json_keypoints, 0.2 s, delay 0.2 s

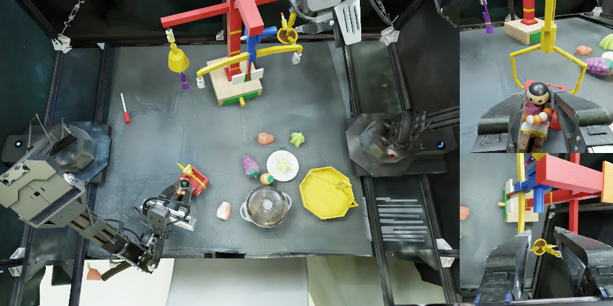R 136 -140 412, 29 56 -78, 83 26 50, 28. L -117 126 72, 91 -38 -17, -38 -92 4, 24. Camera -257 -3 828, 29 0 -96, -2 -100 0
{"right": {"points": [101.1, -207.4, 505.5, 116.3, -146.2, 400.7, 155.7, -134.1, 424.2]}, "left": {"points": [-225.9, 171.7, 92.4, -125.3, 105.4, 73.3, -108.5, 146.0, 71.4]}}

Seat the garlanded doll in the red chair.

{"right": {"points": [101.1, -207.6, 505.5, 116.2, -146.6, 400.5, 155.8, -134.3, 424.3]}, "left": {"points": [-212.7, 159.1, 93.5, -107.8, 103.5, 73.1, -100.2, 122.0, 72.1]}}
